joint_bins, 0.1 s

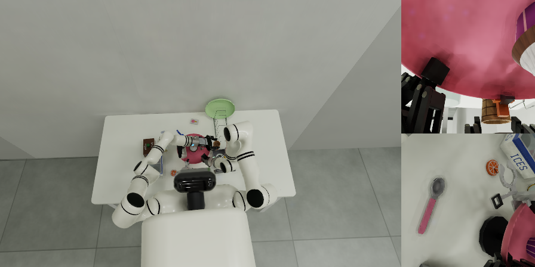R joints 105 92 -35 116 -6 -46 -110, 323 -59 115, 43 32 -84, 67 51 54, 6. L joints -61 -120 -82 -32 -94 54 87, 406 -137 150, 10 -84 -54, 99 11 0, 47. Camera -187 -10 1438, 46 -3 -89, -9 -100 -1

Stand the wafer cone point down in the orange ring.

128 128 128 128 128 128 128 0 135 132 131 114 131 131 120 180
